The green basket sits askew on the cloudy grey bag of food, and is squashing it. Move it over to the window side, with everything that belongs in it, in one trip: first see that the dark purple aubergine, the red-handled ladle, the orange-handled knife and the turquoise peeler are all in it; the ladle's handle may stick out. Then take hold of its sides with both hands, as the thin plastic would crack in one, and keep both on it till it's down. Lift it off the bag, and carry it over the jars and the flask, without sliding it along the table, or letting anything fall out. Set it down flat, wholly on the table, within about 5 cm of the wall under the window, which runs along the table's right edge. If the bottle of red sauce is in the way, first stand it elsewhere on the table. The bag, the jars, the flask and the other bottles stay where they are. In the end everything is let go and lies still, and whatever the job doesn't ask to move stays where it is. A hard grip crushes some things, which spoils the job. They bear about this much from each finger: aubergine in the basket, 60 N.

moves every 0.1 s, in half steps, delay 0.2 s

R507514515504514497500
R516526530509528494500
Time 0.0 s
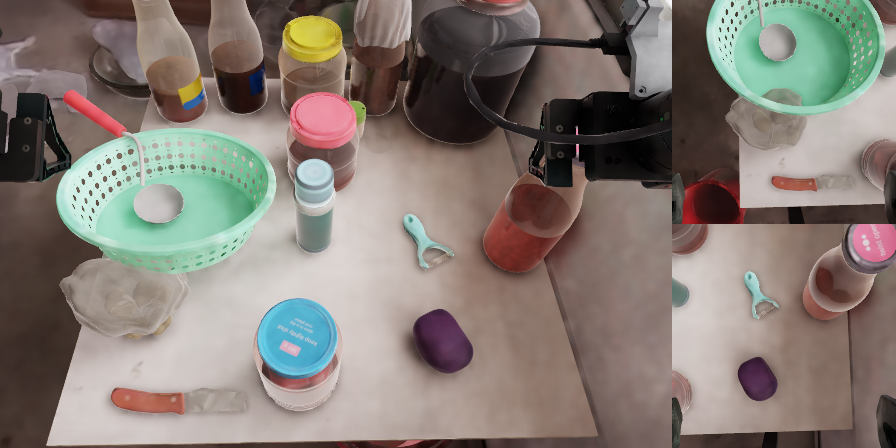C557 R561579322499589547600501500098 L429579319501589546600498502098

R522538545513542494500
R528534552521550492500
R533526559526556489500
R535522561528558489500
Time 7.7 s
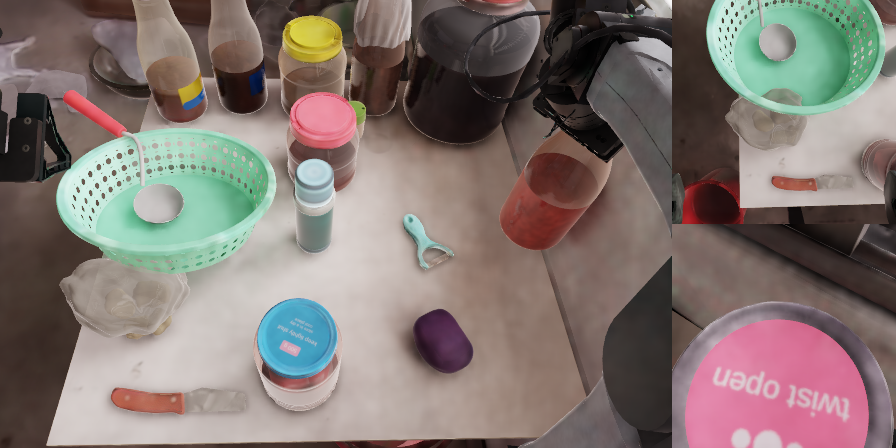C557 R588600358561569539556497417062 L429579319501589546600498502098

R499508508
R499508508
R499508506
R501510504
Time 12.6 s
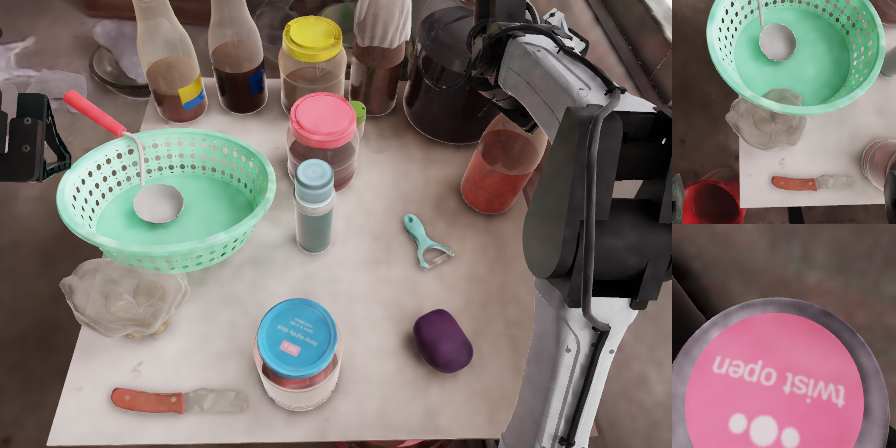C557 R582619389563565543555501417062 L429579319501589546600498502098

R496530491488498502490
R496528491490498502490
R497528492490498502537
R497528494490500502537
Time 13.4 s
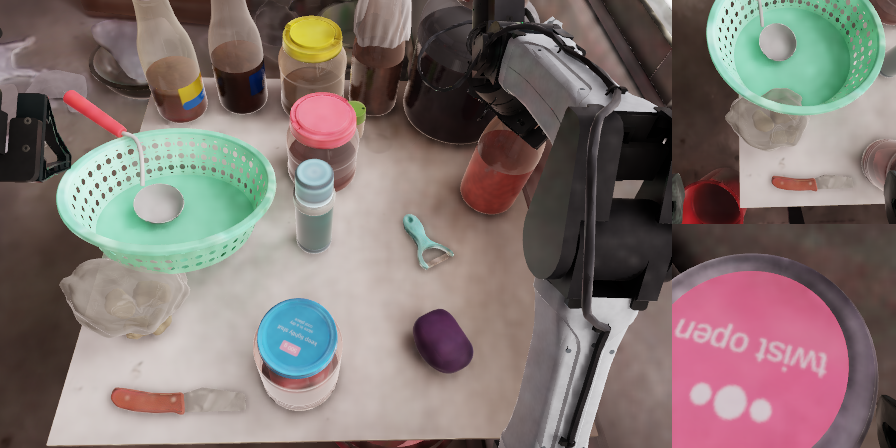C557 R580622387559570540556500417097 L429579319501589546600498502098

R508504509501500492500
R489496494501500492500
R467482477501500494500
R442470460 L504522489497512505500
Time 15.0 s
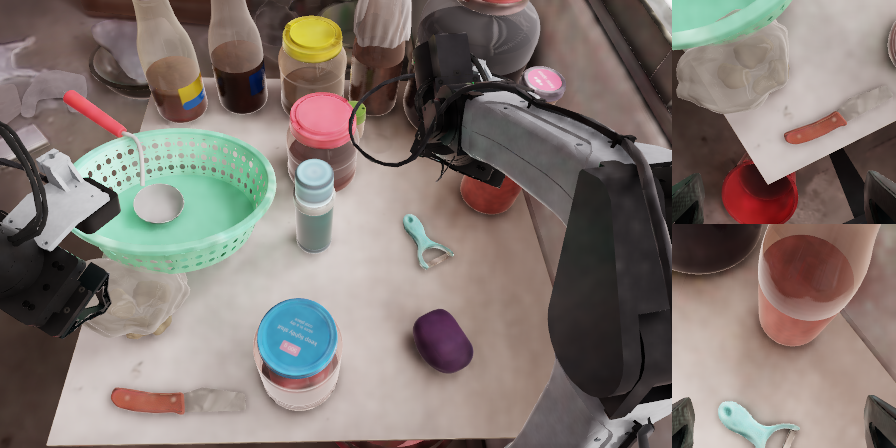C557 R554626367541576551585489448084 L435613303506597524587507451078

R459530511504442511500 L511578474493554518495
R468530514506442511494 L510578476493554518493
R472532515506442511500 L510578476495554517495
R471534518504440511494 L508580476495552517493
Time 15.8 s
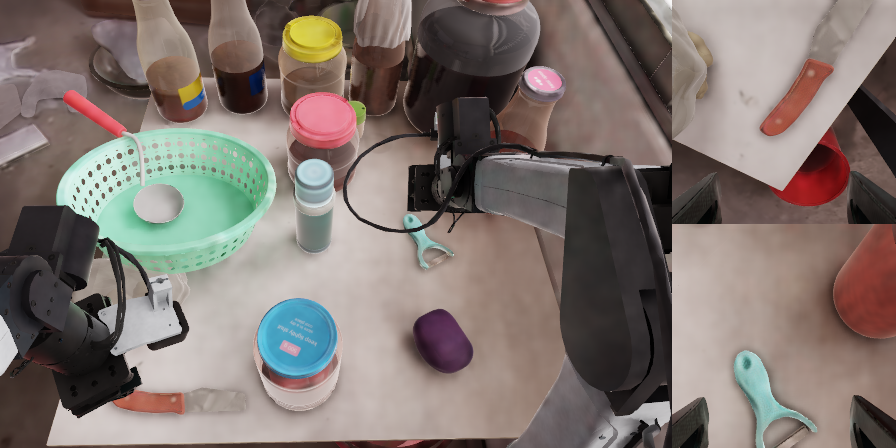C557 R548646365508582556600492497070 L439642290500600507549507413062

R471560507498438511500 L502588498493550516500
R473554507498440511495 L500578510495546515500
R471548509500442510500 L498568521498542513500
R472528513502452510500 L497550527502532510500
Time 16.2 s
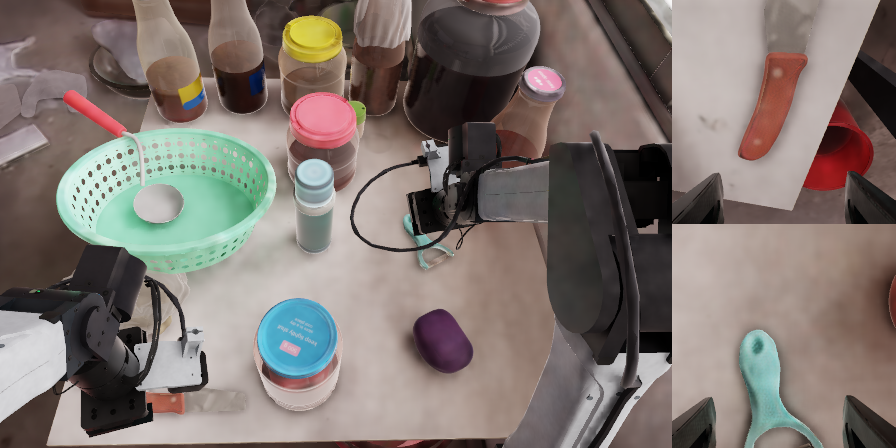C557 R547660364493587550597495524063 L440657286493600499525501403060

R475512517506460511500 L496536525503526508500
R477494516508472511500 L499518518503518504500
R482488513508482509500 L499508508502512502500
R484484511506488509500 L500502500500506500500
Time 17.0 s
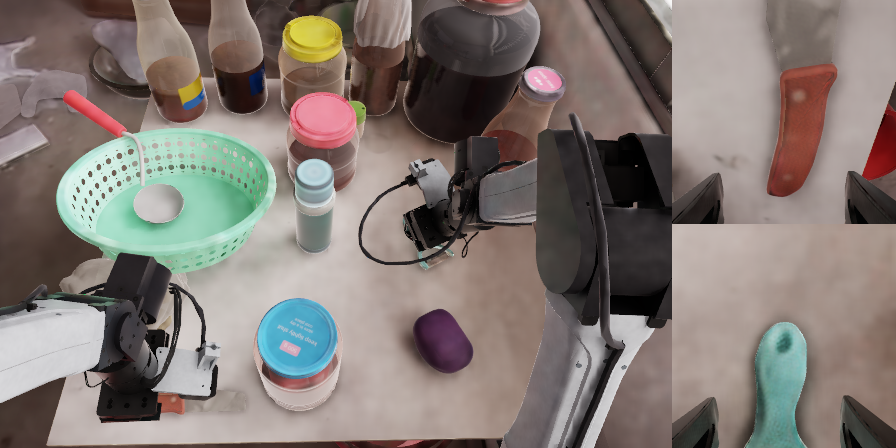C557 R544668364479587544588498547061 L440665291488599502507503400060

R495490507503498506500 L500502490
R498496500 L501500492
L501500492
L501500494
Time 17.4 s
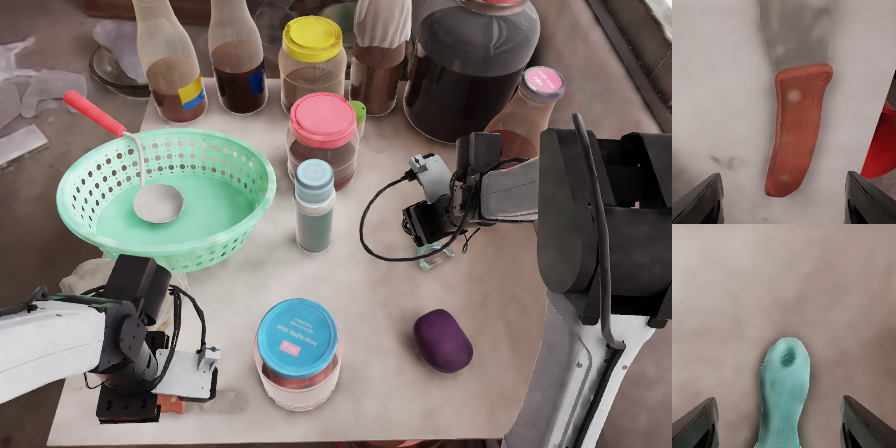C557 R543667366475586545588500548061 L440666291487599502507502400060

L499500496
hold
hold
hold
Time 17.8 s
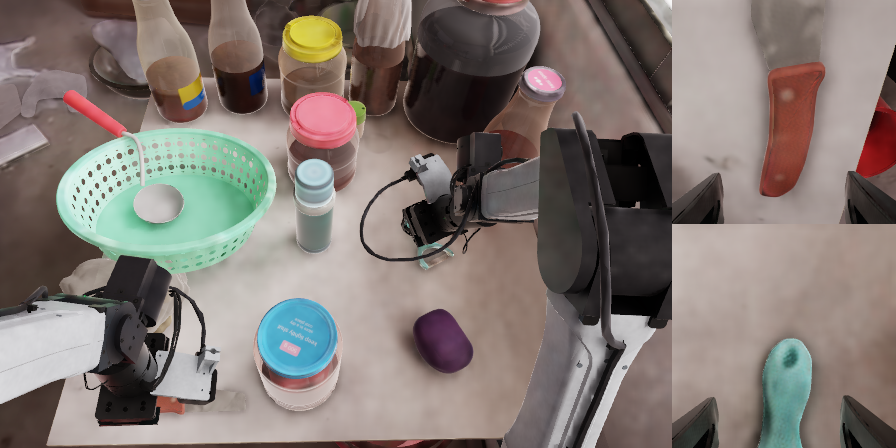C557 R543667366475586545587500548061 L440666290487599500506501400060

hold
R502518502 L504516499
R503536504500504498500 L508532497
R503546506 L508540497
R503550504498506498500 L509536506
R503542504 L508528519510498498500
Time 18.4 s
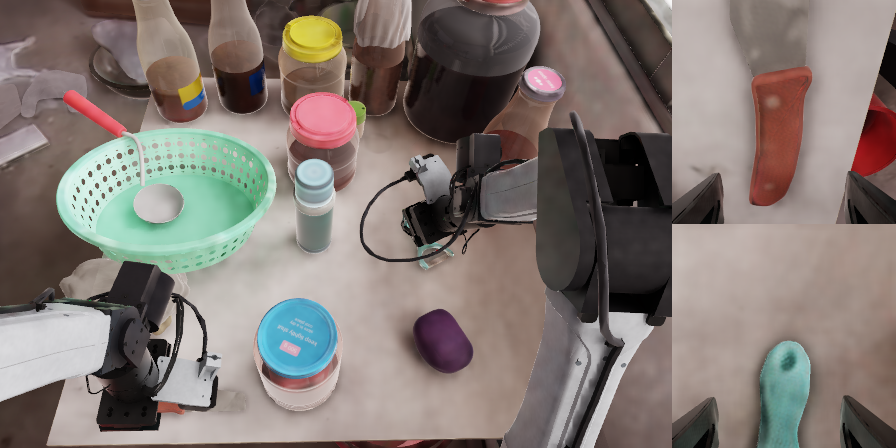C557 R543668366475585546588500548061 L440669287487599497505498400060

R503536506 L506526523512498498500
R503530506 L506524521510496498500
R503528504 L506520519510496498500
R502526502 L506518519508496499500
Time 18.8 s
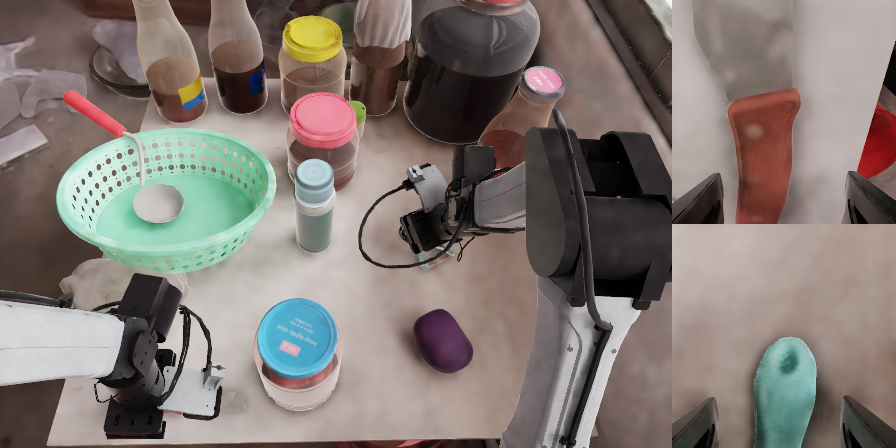C557 R543674367475586545588501548061 L440673286487599497505497400060

R502524502 L505516517508498499500
R502526500 L505514515506498499500
R502526498 L504514513508498499500
R502522498 L502514512506498499500
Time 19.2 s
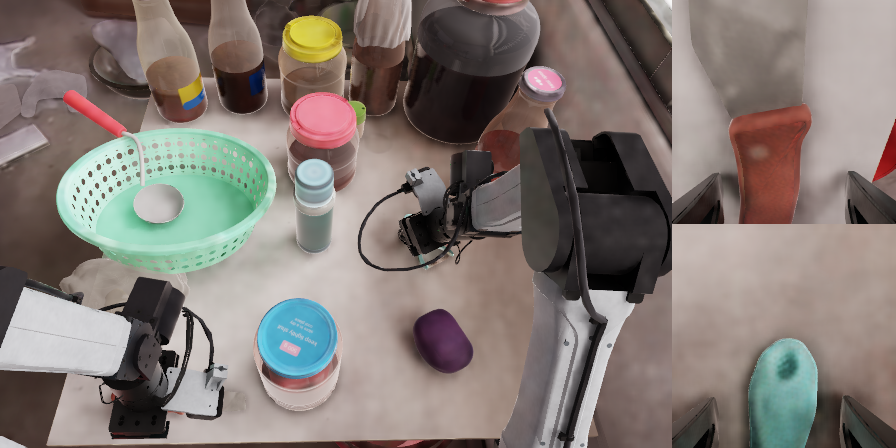C557 R543676367475585546588500548061 L440676287487599498505498400060

R501520496 L502514512506498499500
R503520493 L501512508
R503520491 L503512508
R503520491 L503512508
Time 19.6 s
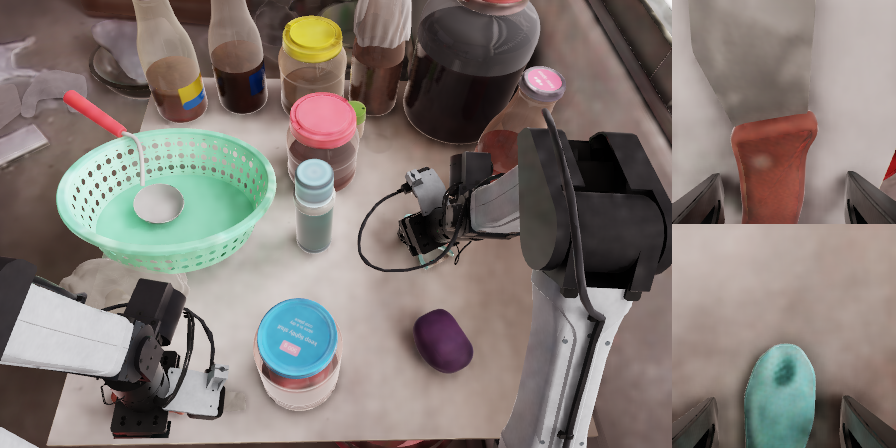C557 R543677368475585547588500548061 L440677288487599498505499400060

R503520491 L501512508
R502520489 L503512508
R502520487493502497500 L503512508
R504520487493500497500 L503512508
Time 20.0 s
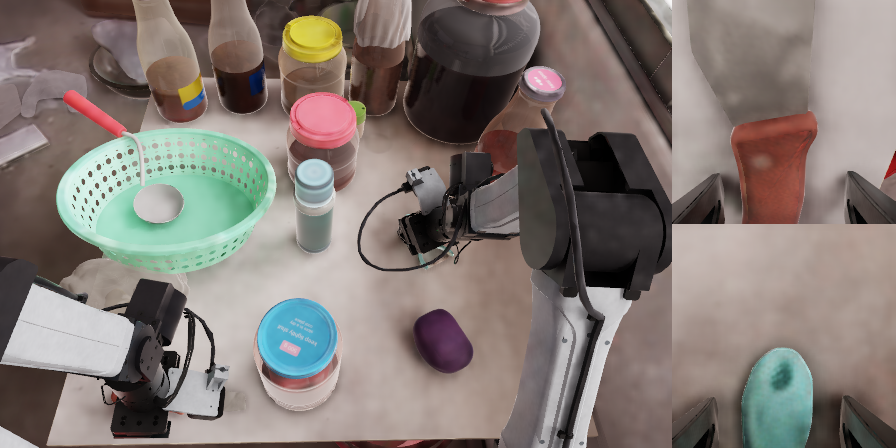C557 R543677368475584548588500547061 L440677288487599498504499400059

R504520487493500497500 L503512508
R504520487493500497500 L503512508
R503512485493500497460 L503508508504496499460
R503504485493500497460 L503504508504496499460
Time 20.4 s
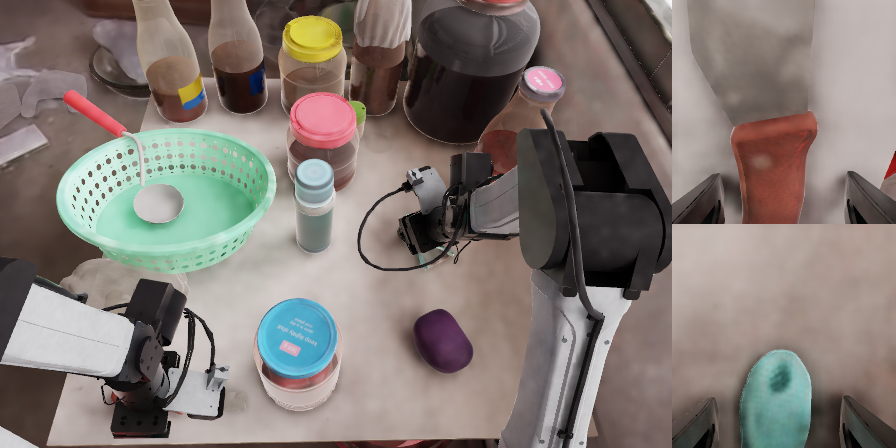C557 R543677369475584548589500546061 L440677288487599498504499400059

R500500500500500500500 L500500500500500500500
R500500500500500500511 L500500500500500500512
R500500500500500500511 L500500500500500500512
R500500498500500500508 L500498500500500500509
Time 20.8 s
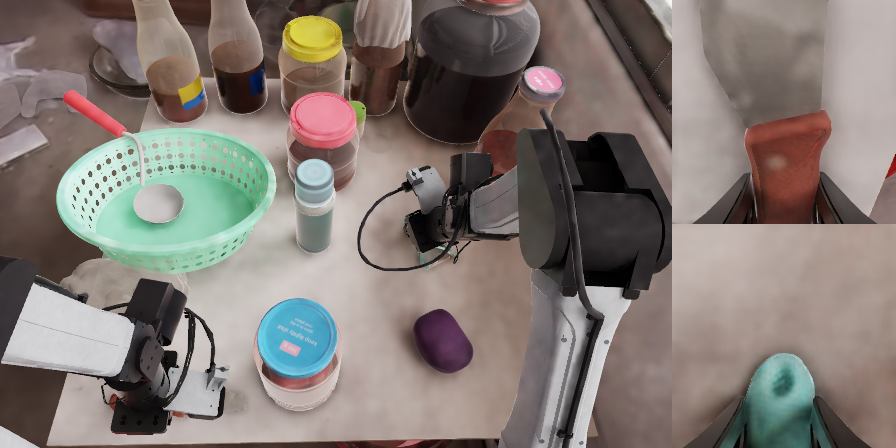C557 R543677369475584549589500546033 L440677288486599498504499400031

R497502496 L501496506
R497502496 L501498508
R497502496 L499498508
R499500496 L499498508
L500498510
L501498508
R499502496 L501498508
R499500496 L499496508
R499500496 L499494508
R497500496498500500494 L499494506502498500494
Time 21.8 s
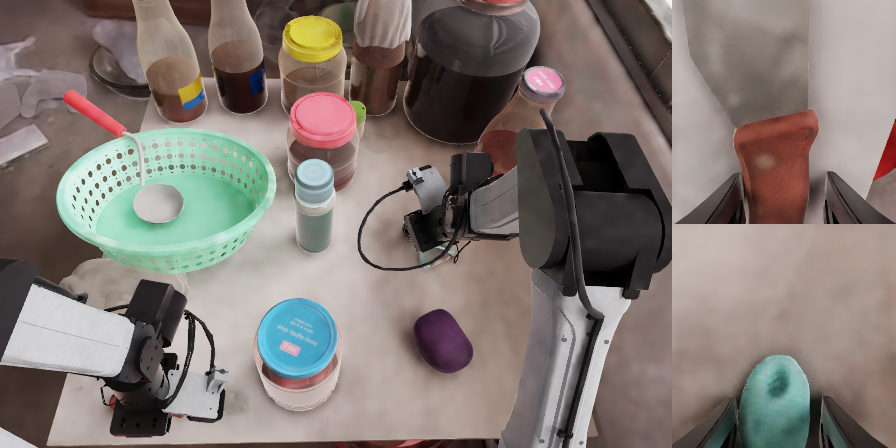C557 R544677369476583549589499546042 L441677287487599497504498400040

R497500496498500500494 L501496504502498500494
hold
hold
hold
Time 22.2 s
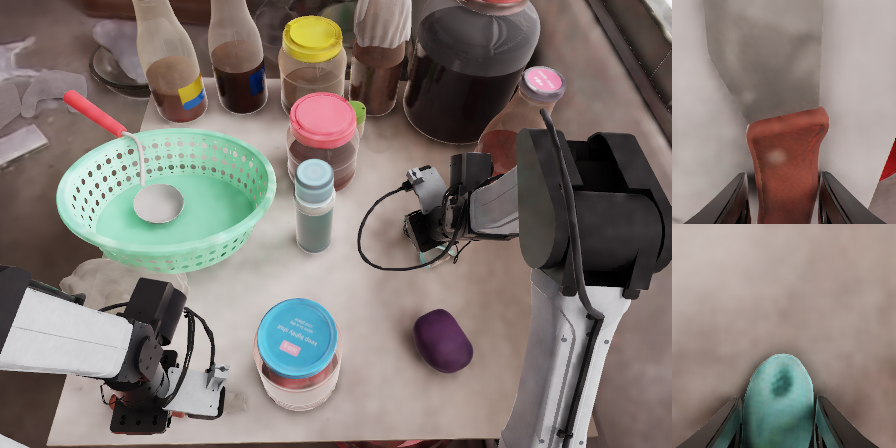C557 R543677369475584549589500546037 L441676288487599499504500400035

hold
R502498500500500498463 L500500498498500500465
R502498500500500498463 L500500498498500500465
R502498500500500500469 L500500498498500500471
R502498500500500500469 L500500500500500500471
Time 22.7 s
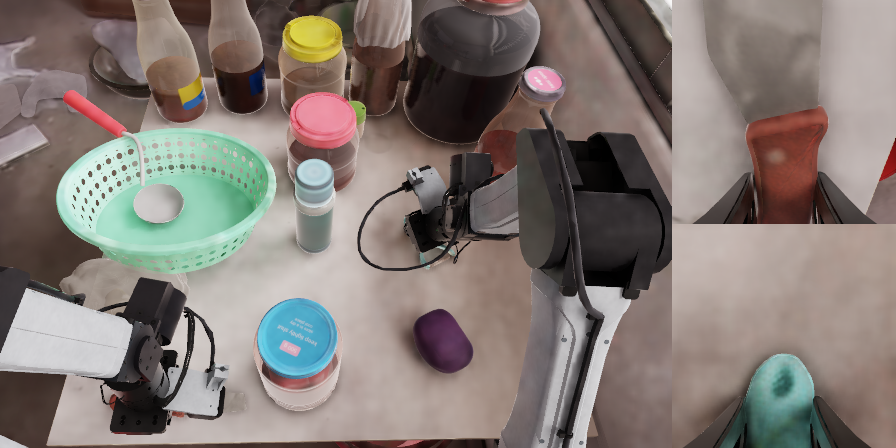C557 R543677369474584549589500546033 L441676288487599499504499400030

R502498500500500500469 L500500500500500500471
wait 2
R498476500 L496474501
R494456501498500498490 L492450499502498500490
R489420504 L482412501
R482388513500500498490 L473392495500498500490
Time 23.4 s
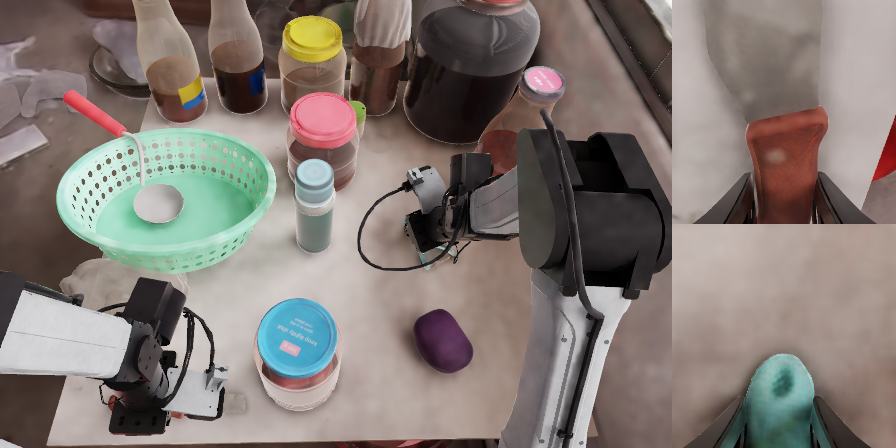C557 R543677368475584548589501546032 L441674288487599499504500400030

R477368531506500501490 L464394490494500501490
R477360541511500502490 L463404484488502502490
R482380536511502502490 L464436490484504501490
R484402525507502503490 L468454504486506501490
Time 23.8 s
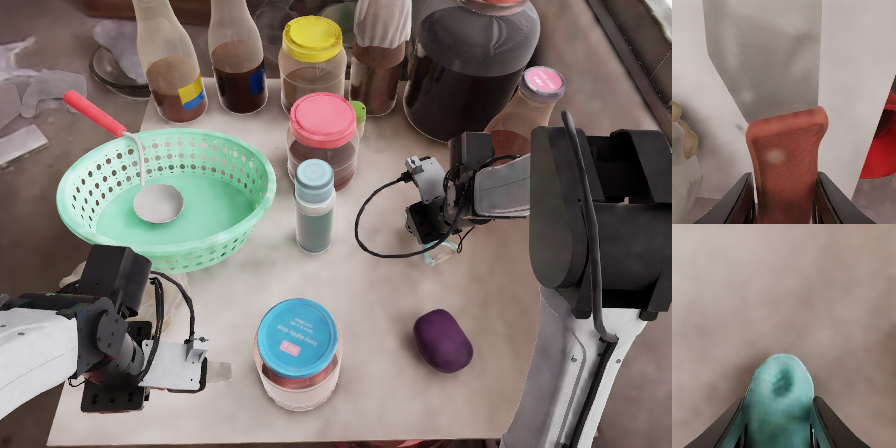C557 R542666366477588542589502546032 L437657293487599508508509401030

R486424521507500503490 L477476508490506500490
R488434523509500503490 L486488511494508499490
R489436526513500502490 L490494510496506499490
R488438533517500503490 L494496509
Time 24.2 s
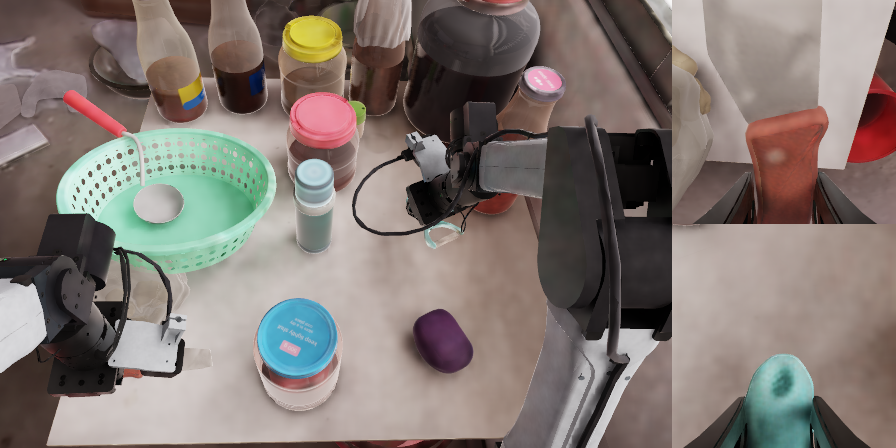C557 R541658366478589539589503545032 L432649294487599503508505400030

R489438539519500505490 L496496511
R489440541521500504490 L497498509
R489440543521500504490 L497500507
R489442543521500504490 L497500507
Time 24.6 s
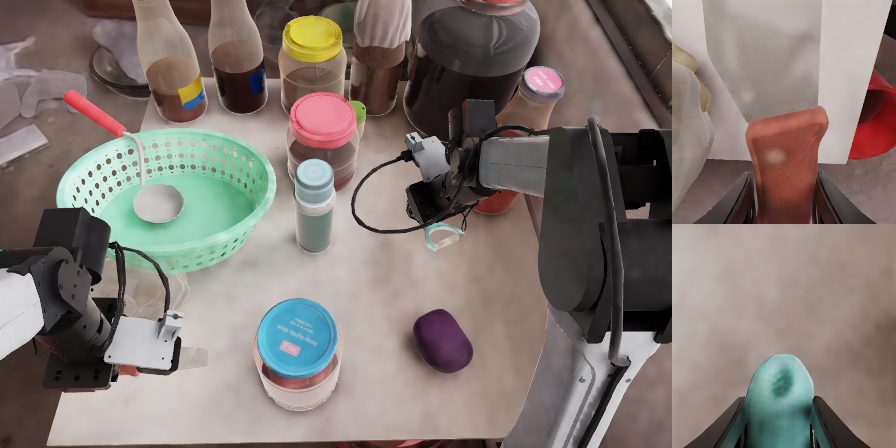C557 R541657365478591536589503545032 L431649295487599502507503400030

R489442543521500504490 L497500507
R491446540521498504490 L499498506
R491464528515498503490 L501498506
R493484516509498503490 L501500504
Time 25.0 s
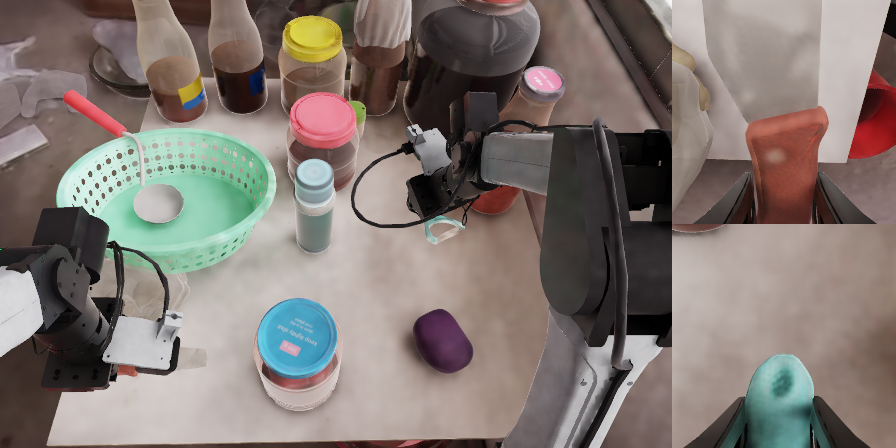C557 R540653367478589540590502544032 L431649295487599501506502400030

R493500505
R496504501
R498504498
R500506498
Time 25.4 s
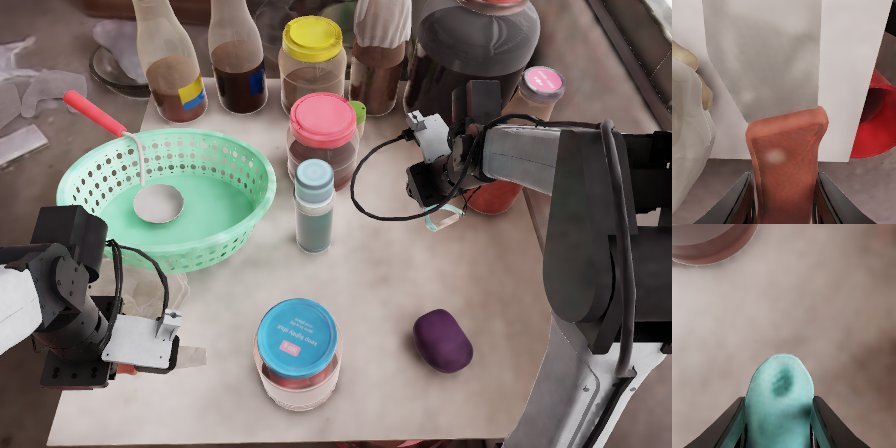C557 R540649370478587545589500545032 L431649295487599502506502400030

R502506498
R502506498
R502506498
R502506498
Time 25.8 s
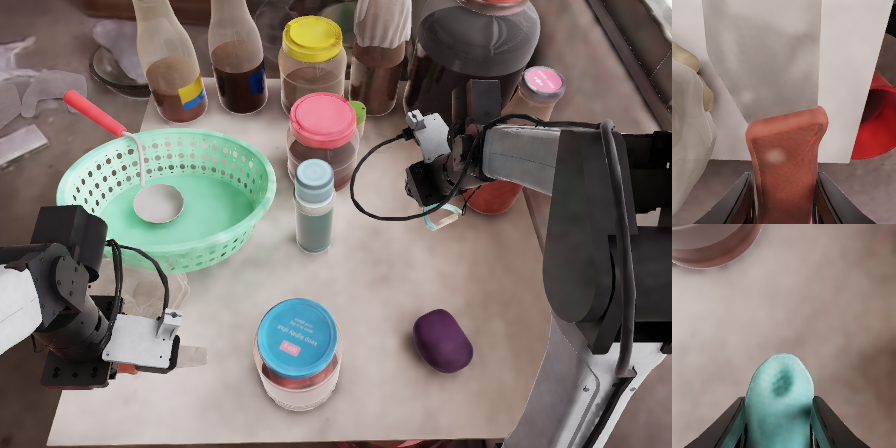C557 R539649371477586545589500545032 L431649295487599502506503400030

R502506498
R502506498
R502506498
R502506498
R502506498
R502506498
R502506498
R502506498
R487482496
R473460495
R452420492
R436382493
R432350494502502498490
R435340489
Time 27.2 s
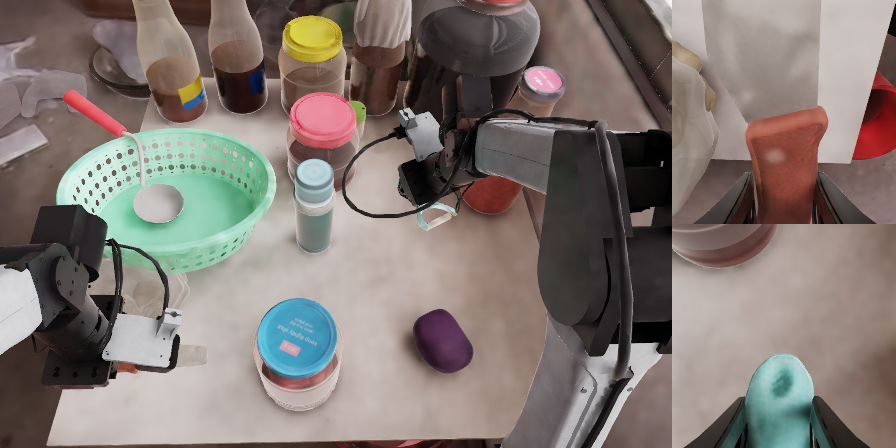C557 R533644370475587542588502547032 L431649296487599502506503400030

R440350482495508497490
R444366470489508496490
R441376464485508495490
R440382462485508495490
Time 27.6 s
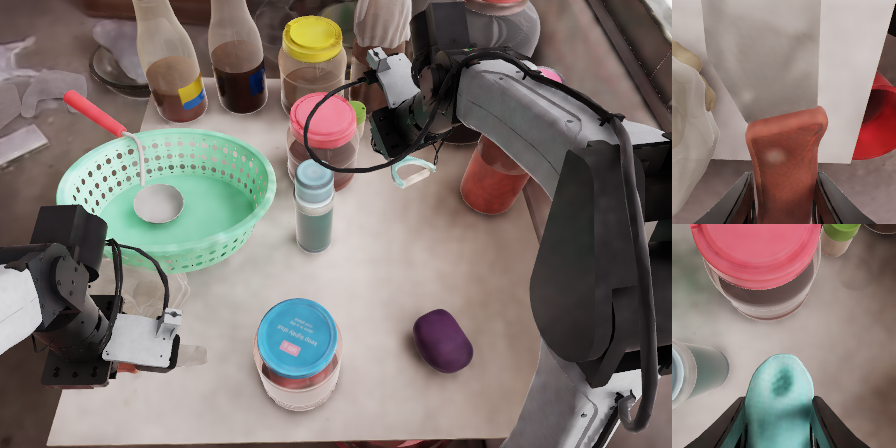C557 R521622372474585546587501549032 L431649296487599502506503400030

R426408463482508493490
R418440460478508492490
R418488462476508490490
R426514463477510488490
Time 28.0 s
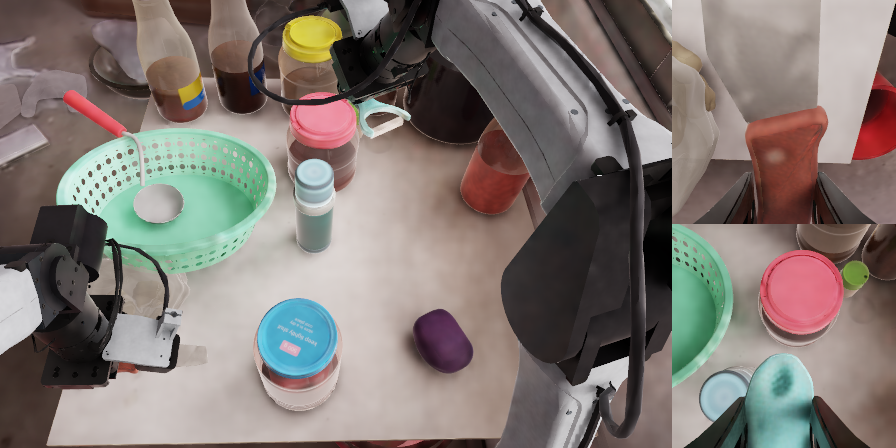C557 R506598372472584547587501549032 L431649296487599502506503400030

R437528467479510487490
R466522480486512490490
R467528486490510492490
R461536489492510491490
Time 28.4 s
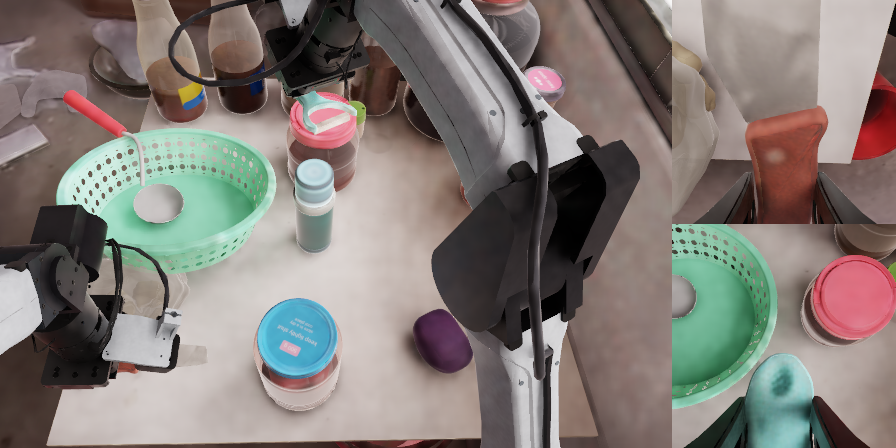C557 R490597368473587540586504551032 L431649296487599502506503400030

R444544494495508493490
R452538494497506494490
R454546494497506494490
R458546502499508496490
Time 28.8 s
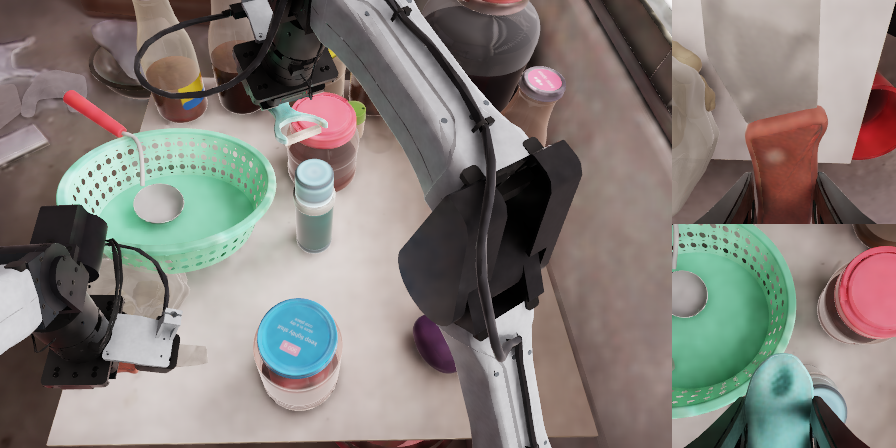C557 R482602366475590537587504549032 L431649296487599502506503400030

R448558507501508496490
R461556507499508494490
R454562504499506494490
R454560506501506496490
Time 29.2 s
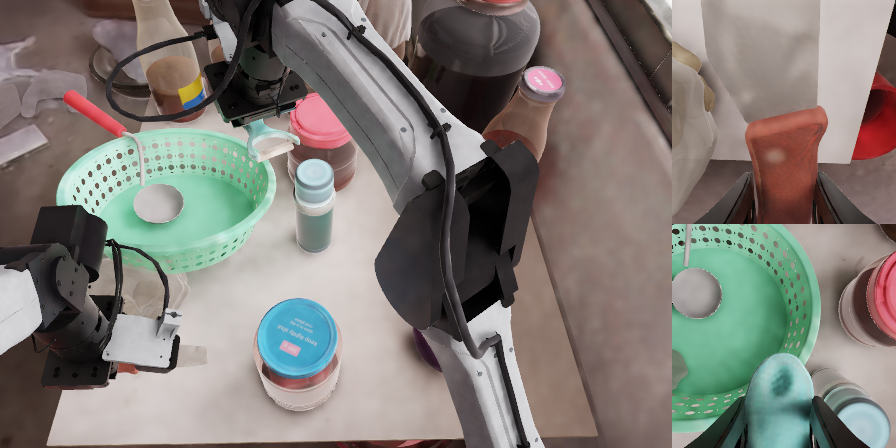C557 R474608364475590535587505549032 L431649295487599502506503400030

R447562508504506497490
R459550508504506497490
R456556506501506496490
R454562506501506496490
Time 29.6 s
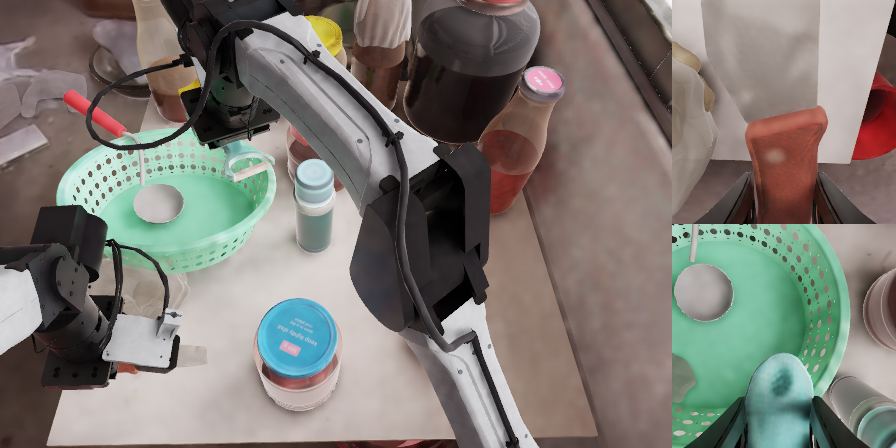C557 R465617363476591534587505549032 L431649295487599502506503400030

R447566508501506496490
R458548506504504497490
R458546504504504497490
R460546503504506497490
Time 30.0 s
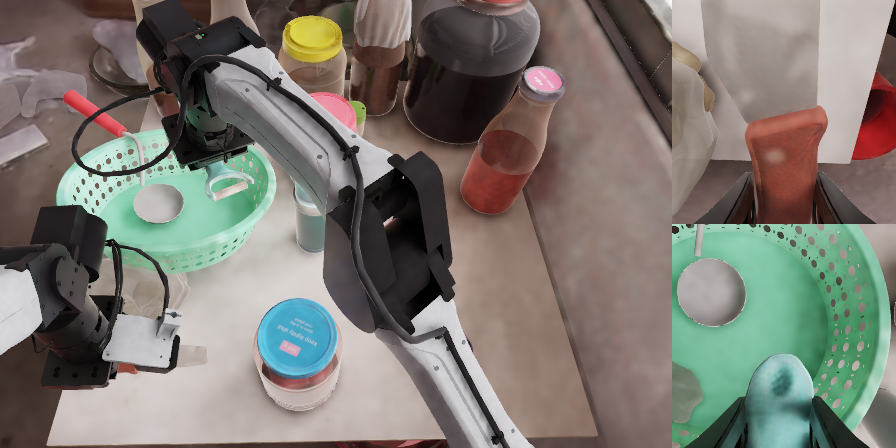C557 R457628363477592531587505549032 L431649295487599502506503400030

R450560507504506497490
R462554503503506495490
R471564495501504494490
R480566491499506494490
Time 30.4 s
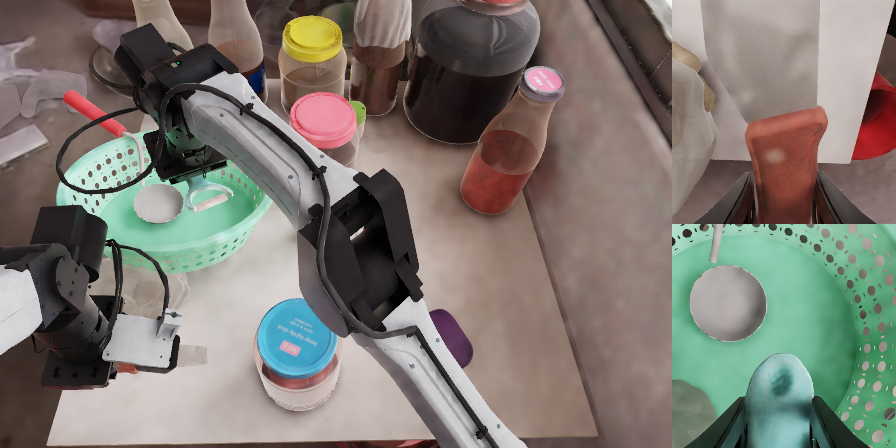C557 R449635363475591532587506549032 L431649295487599502506503400030

R475574496501506496490
R482564499501506496490
R491574496501504496490
R501574494501504496490
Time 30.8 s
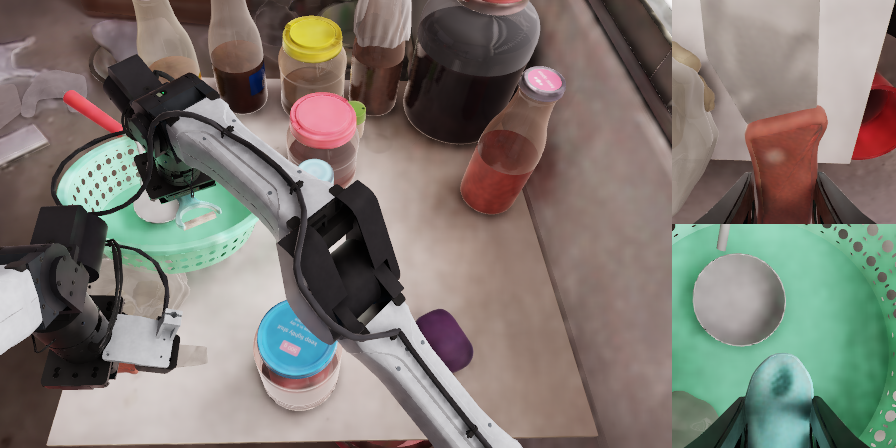C557 R445644361476592530587506549032 L431649295487599502506503400030

R505562495504504497490
R491506508511504504490
R482478515516504509490
R484470513516502507490
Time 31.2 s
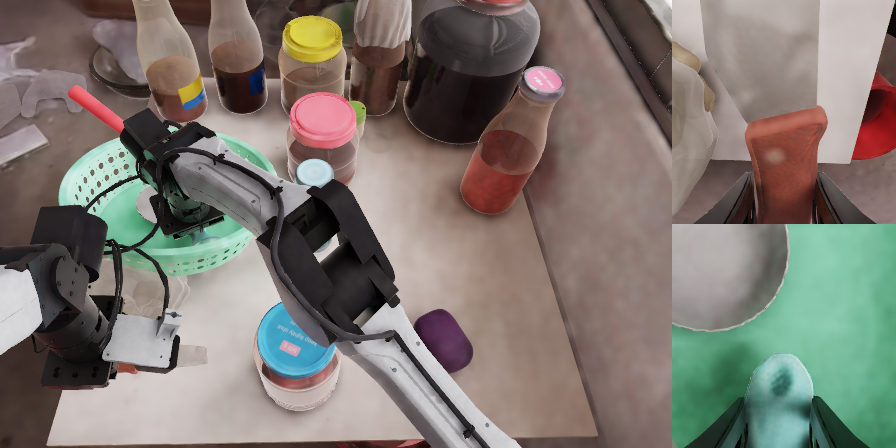C557 R447663357482595524587504548032 L431649295487599502506503400030

R491478508513502506490
R493478507511502504490
R493474507511504504490
R493470507511504502490
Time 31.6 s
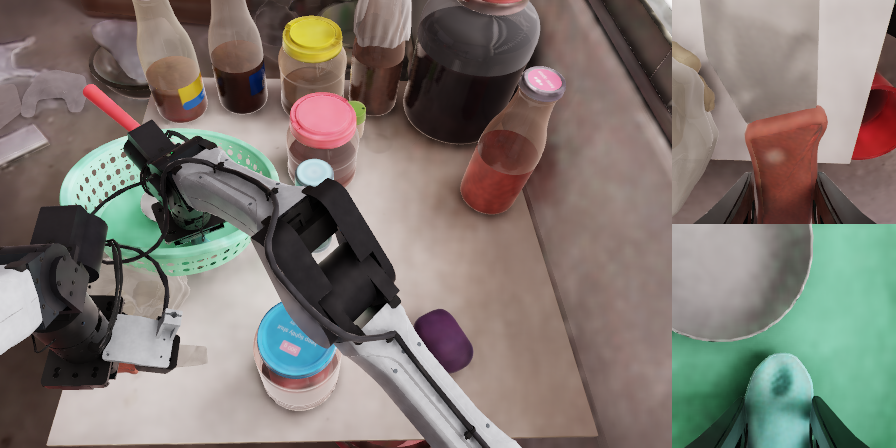C557 R446667357480594526587505548032 L431649295487599502506503400030

R495474505511504502490
R496478503508502501490
R498484500508502501490
R498484498508502499490
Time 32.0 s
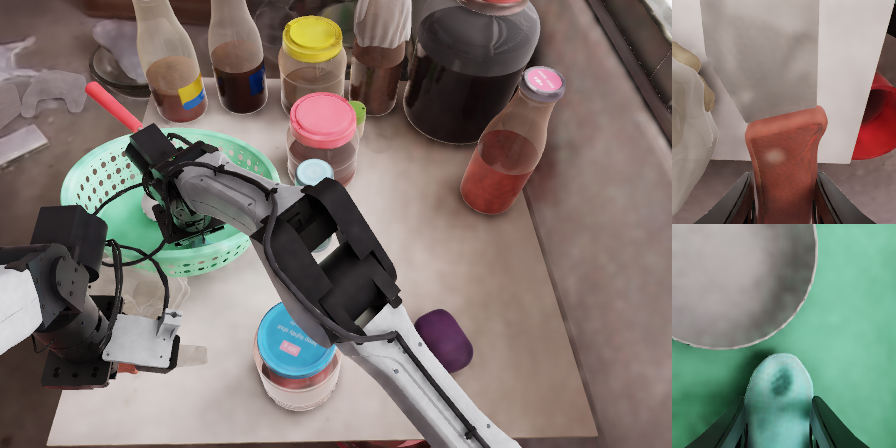C557 R445667358479594528587506548032 L431649295487599502506503400030

R500484498506502499490
R500482498506502497490
R501482496
R501482496
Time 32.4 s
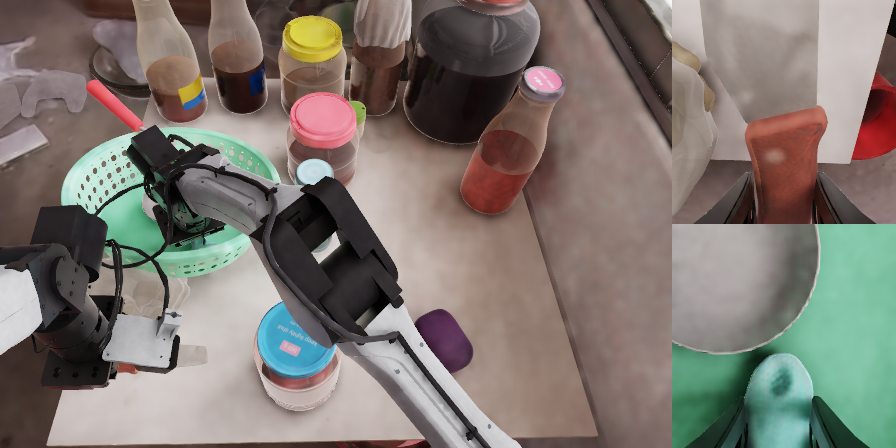C557 R445668358478593529587506548032 L431649295487599502506503400030

R501482496
R501482496
R499484496
R500488498
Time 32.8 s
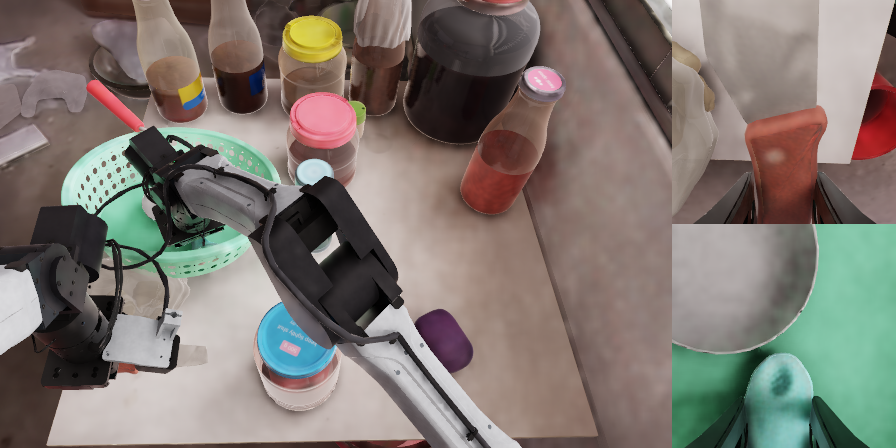C557 R445667358479593530588505548032 L431649295487599502506503400030

R502492500
R504494501
R503494504
R503496504
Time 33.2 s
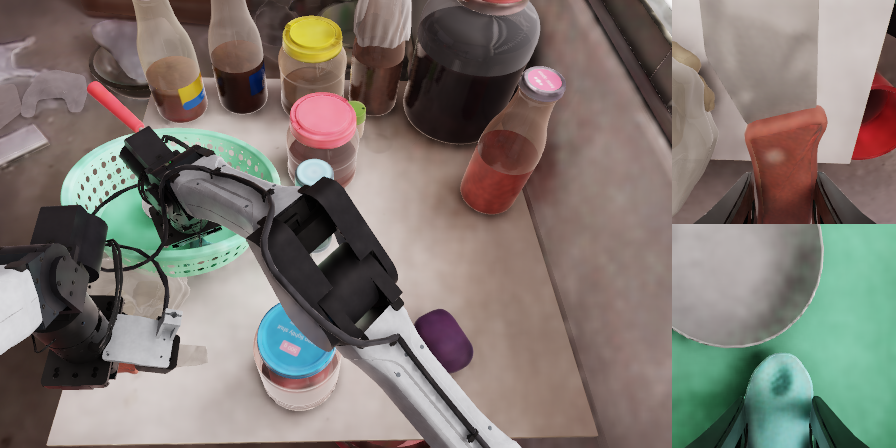C557 R445666358479593531588504548032 L431649295487599502506503400030

R501496504
R501496504
R501496504
R501496504
R501496504
R498498502
R498498502
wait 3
R498498502500500502516
R498498500500500502516
R498498500500500502515
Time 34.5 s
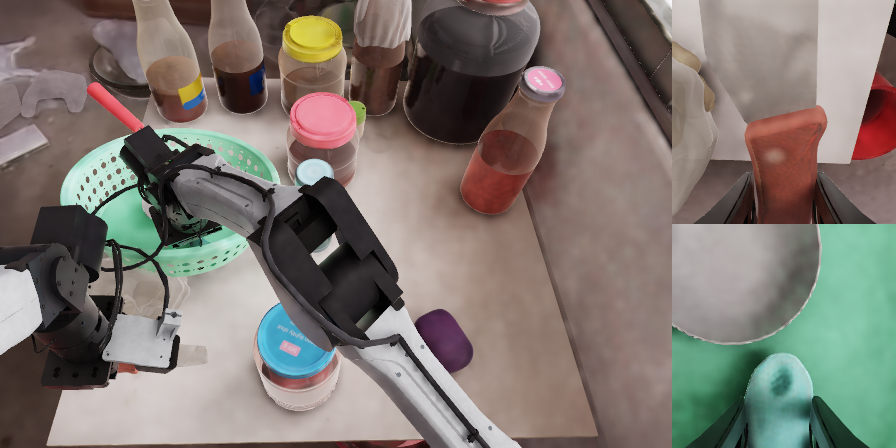C557 R445666357480593531588504548032 L431649295487599502506503400030

hold
hold
hold
hold
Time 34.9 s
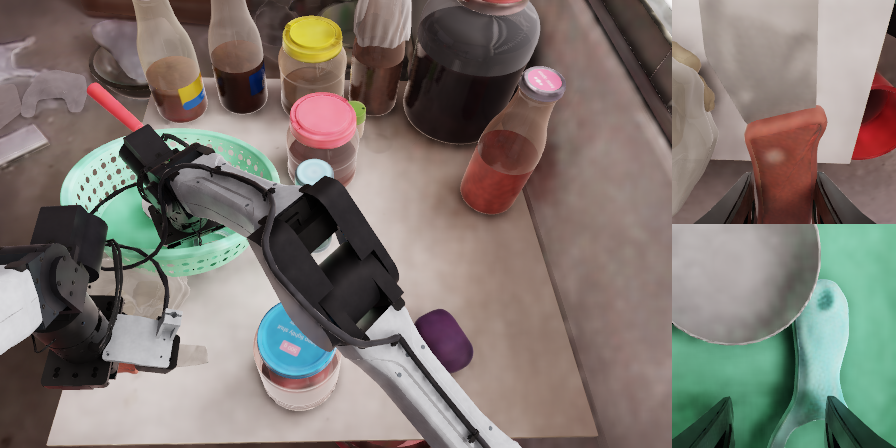C557 R445665357479593531588504548046 L431649295487599502506503400030

hold
R504476499
R508448501
R518404501
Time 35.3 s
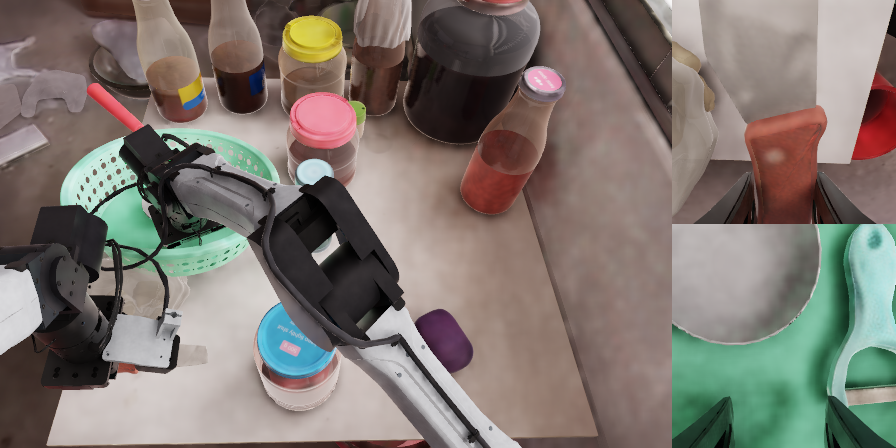C557 R445665357479593531588504548046 L431649295487599502506503400030

R527372503
R548364493502500500510
R569372479504502499510
R599406452501500496512 L502476510
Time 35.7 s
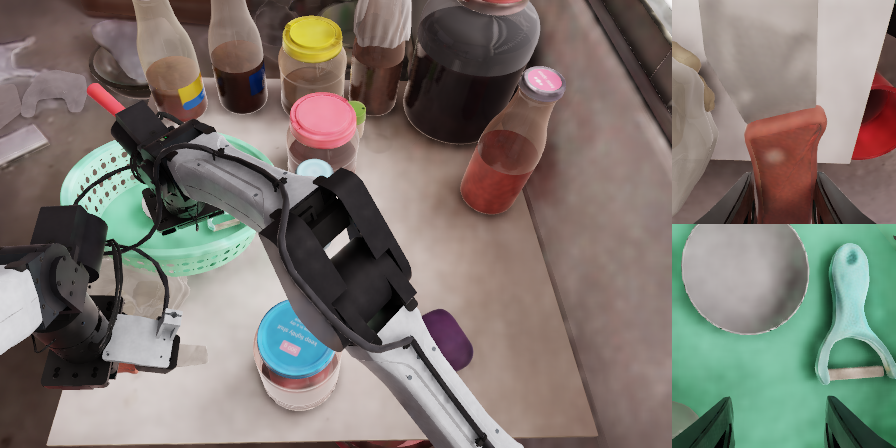C557 R446652357477592532588505547049 L431649295487599502506503400030

R611434437501500494507 L502452520
R613456437501500496511 L503412538
R607460442506500497508 L503384550
R604460447508500499511 L504372546496498501490
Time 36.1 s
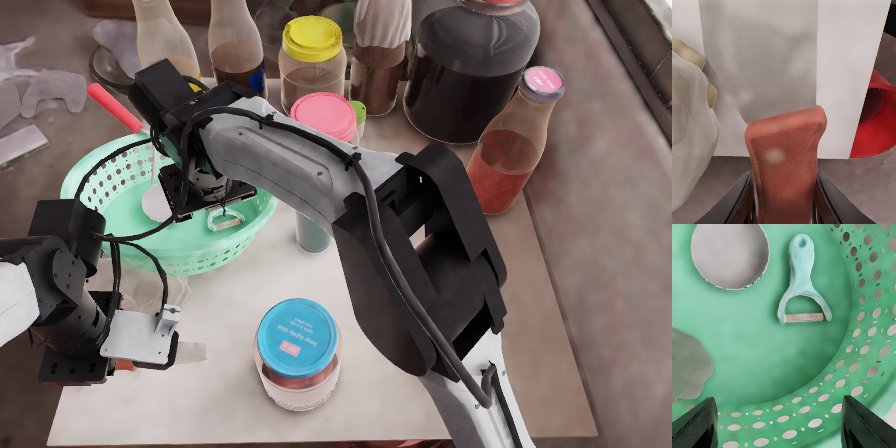C557 R462633348478592533589505546064 L431645297487599502506503400030

R602456447508498501507 L508372535488496502490
R604456445508498501511 L512380532481494506490
R605458442508498499508 L510384533477490506490
R607466440506498499511 L512424557475488509490
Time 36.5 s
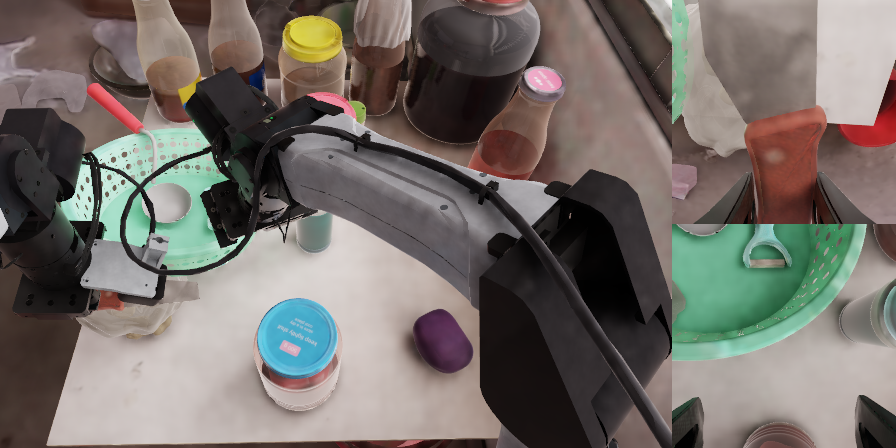C557 R480625336478591535589504545078 L431625309487599506507507400030

R611474437504498497507 L512462577475486511490
R618492436499498496511 L516510591475486511490
R622506433497498492508 L516532599477486510490
R623532437497496492505 L516544601482486511490
